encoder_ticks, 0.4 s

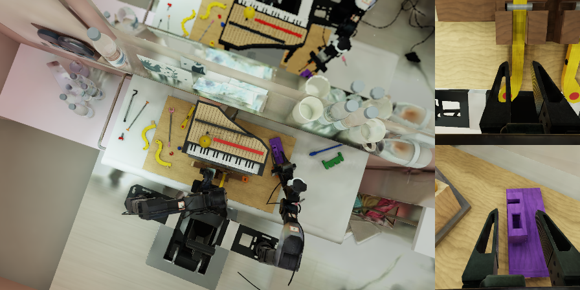R joints 7 106 -49 -36 26 -10, 448 -190 120, 76 55 -34, 59 -80 2, 35. L joints -61 115 -109 74 21 -63, 228 53 121, 33 2 -94, 7 -100 0, 20. Camera 329 46 1296, 6 2 -100, 36 -93 0
2132,3249,1491,1634,2345,1935,35,1357,3357,807,2893,2284,1334,20

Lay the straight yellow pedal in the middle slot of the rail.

2132,3249,1491,1634,2345,1935,35,1454,3231,981,2788,2196,1472,31
